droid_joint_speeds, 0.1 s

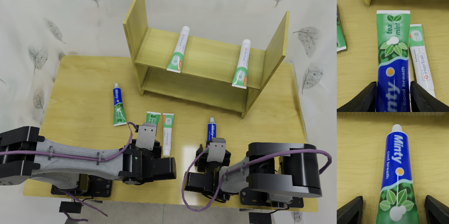R joints 86 101 22 -2 58 82, 156 -123 16, 85 1 -53, 0 -100 -2, 64. L joints -84 80 40 -42 -44 -76, 141 95 107, 71 -3 -71, -7 -100 -2, 34. Camera -102 2 893, 41 4 -91, 5 -100 -2

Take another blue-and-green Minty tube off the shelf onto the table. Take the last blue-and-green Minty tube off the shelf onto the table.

[0.02, 0.00, 0.04, -0.11, 0.02, 0.04, 0.28, -0.06, 0.04, -0.25, 0.14, 0.00, -0.14, 0.70]
